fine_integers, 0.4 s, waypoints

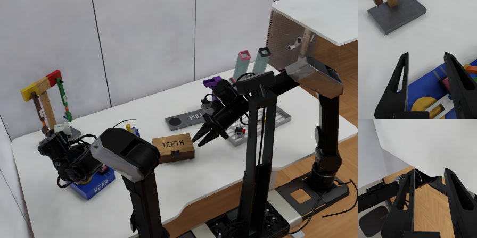R 198 63 130, 12 78 -61, -6 -61 -79, 33. L 363 425 134, 89 -20 -42, -19 -98 6, 41. Camera -504 504 922, 68 -36 -65, -48 -88 -1
19809,6333,12989,-22257,1346,-1012,3309,36293,42505,13380,25209,-1949,15961,4052

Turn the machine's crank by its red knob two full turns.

19815,6335,12995,-22252,1349,-1016,3384,26555,44337,9797,27192,-2102,14208,4144
